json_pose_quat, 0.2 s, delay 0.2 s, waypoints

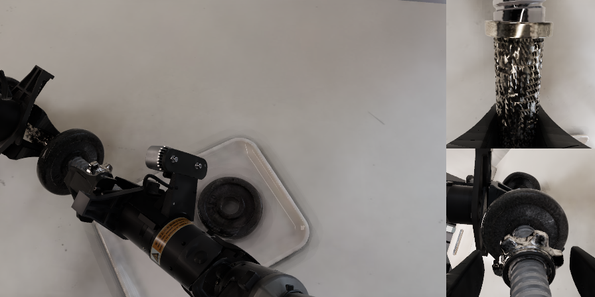R 322 162 108, 54 79 -28, 27 -48 -83, 68. L 396 262 63, 16 -41 -90, 82 -45 35, 23. Camera 92 -18 647, 48 5 -88, 11 -99 0
{"right": {"position": [0.322, 0.162, 0.108], "rotation": [0.509, -0.799, 0.032, -0.318], "gripper": 0.068}, "left": {"position": [0.396, 0.262, 0.063], "rotation": [0.225, 0.851, 0.473, -0.032], "gripper": 0.023}}

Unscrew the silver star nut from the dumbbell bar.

{"right": {"rotation": [0.543, -0.788, 0.131, -0.258], "gripper": 0.036}, "left": {"position": [0.397, 0.263, 0.063], "rotation": [0.225, 0.852, 0.472, -0.031], "gripper": 0.000}}
